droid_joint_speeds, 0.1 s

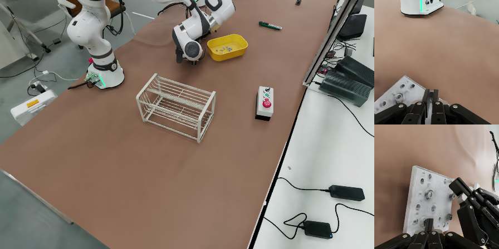R joints 14 23 15 -134 72 132 121, 339 -146 56, -33 69 -64, -28 57 77, 0. L joints -32 45 -28 -103 -51 137 124, 257 -104 61, -55 -56 -62, -72 70 1, 9. Camera 861 -1133 869, -30 51 -81, 87 50 -1

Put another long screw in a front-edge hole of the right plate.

[0.00, 0.00, 0.00, 0.00, 0.00, 0.00, 0.00, 1.00, 0.00, 0.01, 0.01, 0.04, 0.03, 0.00, -0.02, 1.00]
